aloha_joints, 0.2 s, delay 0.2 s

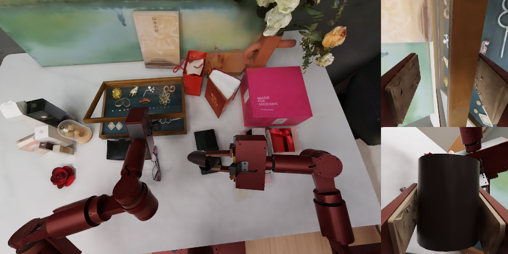R joints 122 -86 -104 -75 83 78 -107, 387 -9 201, 7 97 -22, 81 7 58, 36. L joints 48 85 -20 -92 13 85 16, 548 199 151, 83 7 -55, -55 -4 -83, 41. Camera 322 46 683, 33 0 -95, 0 -100 0
[0.844, 1.476, -0.350, -1.597, 0.230, 1.490, 0.281, 0.55, 2.134, -1.507, -1.809, -1.314, 1.451, 1.362, -1.866, 0.49]

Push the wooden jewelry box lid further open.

[0.671, 1.537, -0.469, -1.547, 0.002, 1.583, 0.418, 0.55, 2.175, -1.558, -1.830, -1.077, 1.633, 1.454, -2.269, 0.32]
